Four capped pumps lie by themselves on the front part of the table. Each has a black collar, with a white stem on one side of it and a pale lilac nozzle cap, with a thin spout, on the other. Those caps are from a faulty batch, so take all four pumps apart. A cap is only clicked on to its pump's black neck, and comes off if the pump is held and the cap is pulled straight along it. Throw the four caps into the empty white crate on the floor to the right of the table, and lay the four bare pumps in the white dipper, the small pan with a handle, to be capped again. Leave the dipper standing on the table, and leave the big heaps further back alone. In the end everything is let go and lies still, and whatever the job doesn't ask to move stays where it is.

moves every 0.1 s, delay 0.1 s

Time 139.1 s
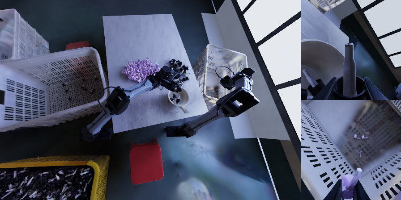C572 R670669340530588538564510424014 L566653315592527471508416446028

R506517488493504501490
R504516488493504501490
R504516488493504501490
R504516488493504501490
R504516489494504501490
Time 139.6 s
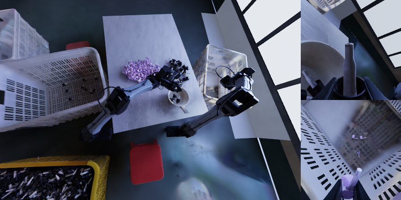C572 R671670340531588536564509423014 L566652315592527471507416446028

R503514490495503501490
R502509492496502501490
R501503496
hold
R500499501500500500530
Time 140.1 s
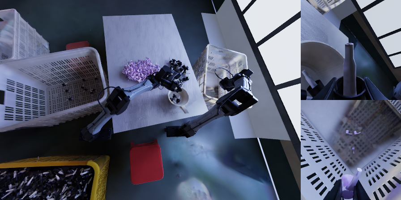C572 R672674337531590530561505421014 L566652315592527471507416446028

R500499502501500500530
R499499502501499500524
hold
hold
hold
